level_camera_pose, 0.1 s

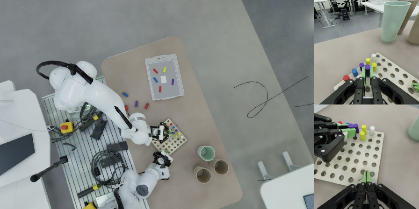R 59 1408 -119, 40 76 51, 79 0 -62, 0. L 98 1382 6, 90 43 -4, -4 0 -100, 12. Camera 1437, 0 99 14, 100 0 0
R515852220540576551579500438000 L524845252590543496496500400012

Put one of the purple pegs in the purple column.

R514853220540577551579500438000 L525846252590543496496500400000
